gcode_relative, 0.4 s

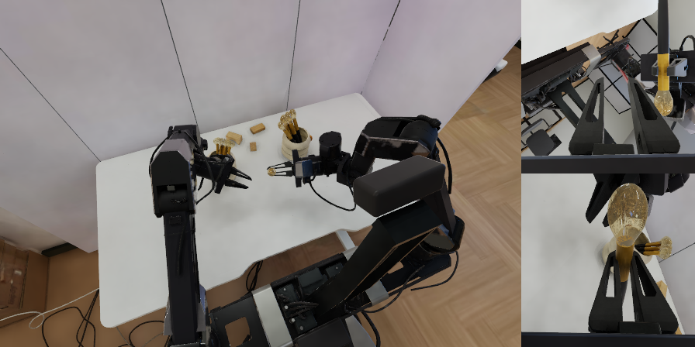R 336 4 179, 36 91 -19, 78 -18 60, 13. L 342 86 158, -37 -77 -51, 45 -63 63, 24. Camera -44 193 802, 51 -21 -83, -37 -93 0

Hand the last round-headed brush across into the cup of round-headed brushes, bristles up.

T1 G91 G1 X28.2 Y-43.7 Z19.9 A3.7 B8.6 C-11.1 S0.0
T2 G91 G1 X0.3 Y13.2 Z8.9 A0.0 B0.0 C0.0 S25.6
